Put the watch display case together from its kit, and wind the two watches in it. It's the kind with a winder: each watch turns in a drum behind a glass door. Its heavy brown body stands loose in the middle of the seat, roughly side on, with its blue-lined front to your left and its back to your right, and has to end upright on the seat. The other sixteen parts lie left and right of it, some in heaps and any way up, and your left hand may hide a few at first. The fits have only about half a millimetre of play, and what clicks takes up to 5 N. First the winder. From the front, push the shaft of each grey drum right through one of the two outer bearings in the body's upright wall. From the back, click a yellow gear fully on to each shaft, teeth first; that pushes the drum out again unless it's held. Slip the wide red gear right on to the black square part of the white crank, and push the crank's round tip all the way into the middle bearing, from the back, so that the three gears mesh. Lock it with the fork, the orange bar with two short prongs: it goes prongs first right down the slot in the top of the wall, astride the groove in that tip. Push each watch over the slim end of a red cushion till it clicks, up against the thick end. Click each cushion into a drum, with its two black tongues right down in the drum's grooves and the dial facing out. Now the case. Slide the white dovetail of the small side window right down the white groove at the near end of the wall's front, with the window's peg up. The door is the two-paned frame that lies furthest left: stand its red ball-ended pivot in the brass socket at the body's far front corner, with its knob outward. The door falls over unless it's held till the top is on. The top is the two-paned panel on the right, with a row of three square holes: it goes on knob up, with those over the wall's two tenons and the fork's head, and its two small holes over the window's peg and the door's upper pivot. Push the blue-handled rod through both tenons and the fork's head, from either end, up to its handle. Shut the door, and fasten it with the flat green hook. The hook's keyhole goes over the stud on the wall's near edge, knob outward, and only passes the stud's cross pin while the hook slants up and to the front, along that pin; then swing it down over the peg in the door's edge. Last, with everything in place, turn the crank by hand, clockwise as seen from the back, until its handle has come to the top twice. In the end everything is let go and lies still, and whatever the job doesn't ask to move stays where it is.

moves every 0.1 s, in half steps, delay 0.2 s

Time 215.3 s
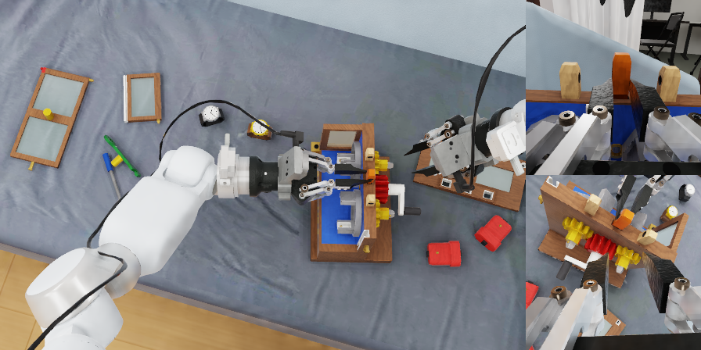C571 R560785353443582505460467586029e627703264 L548799353600497499499499400014e444747289

L500506500
L500504500
L500504500
L500504500
L500504500
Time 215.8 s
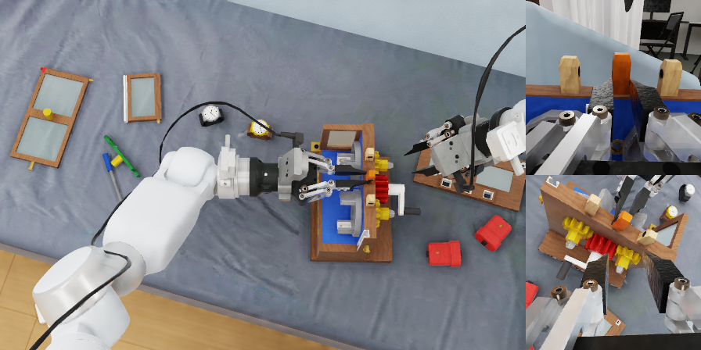C571 R560785353443582505460467586029e627703264 L548800353600497499498500400014e446747289

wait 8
R506518492501498496500 L500504500498500500514
R515536486499494490500 L500504500498500500510
R527554477500492484535 L500500500500500500507
R537560476501494479535
R530550480502496483525
R534548479502494483508 L485500500
